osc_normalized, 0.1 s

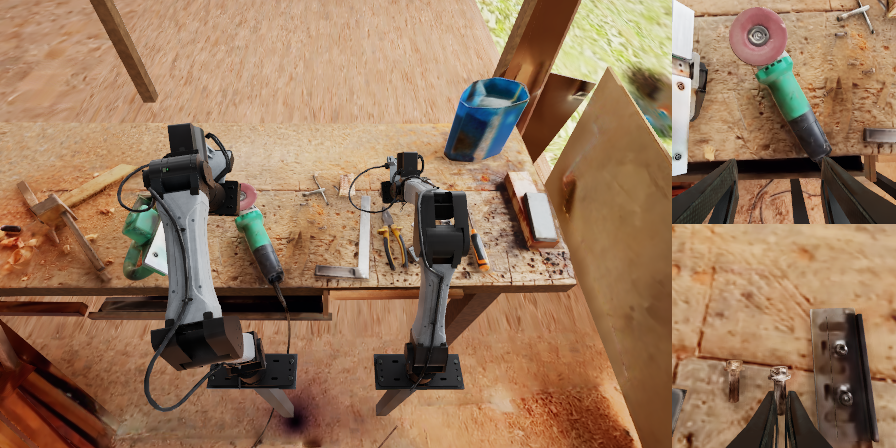R 536 -177 26, 59 10 -80, 15 -99 -1, 8. L 278 243 300, 45 1 -89, -1 -100 -1, 51. Camera -184 4 918, 56 0 -83, 0 -100 1

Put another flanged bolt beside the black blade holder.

[0.001, 0.001, -0.029, 0.000, 0.000, 0.000, 1.00, 0.000, 0.000, 0.000, 0.000, 0.000, 0.000, -0.04]
